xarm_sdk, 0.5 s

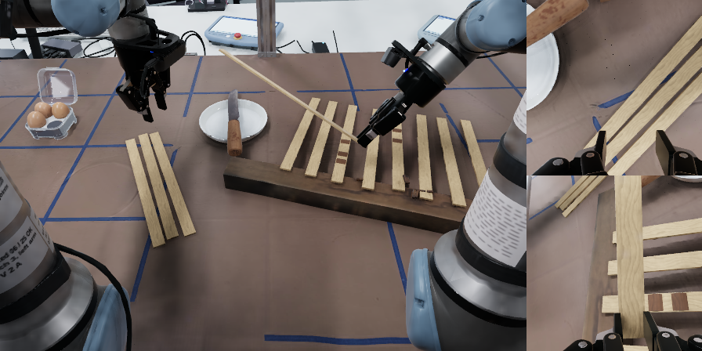R 425 -198 120, -23 65 -73, 89 -17 -43, 23. L 489 244 151, 0 0 -100, -91 42 0, 45. Camera -149 -14 601, 70 3 -71, 2 -100 -3
right.set_servo_cartesian([425.4, -198.0, 119.9, -149.4, -32.2, 61.3])
right.set_gripper_position(224)
left.set_servo_cartesian([488.8, 244.4, 151.1, 179.9, -0.2, -114.7])
left.set_gripper_position(440)

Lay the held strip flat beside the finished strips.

right.set_servo_cartesian([427.0, -145.4, 114.0, -179.4, -8.6, 65.3])
right.set_gripper_position(0)
left.set_servo_cartesian([501.7, 172.9, 151.0, 179.8, -0.2, -114.6])
left.set_gripper_position(442)
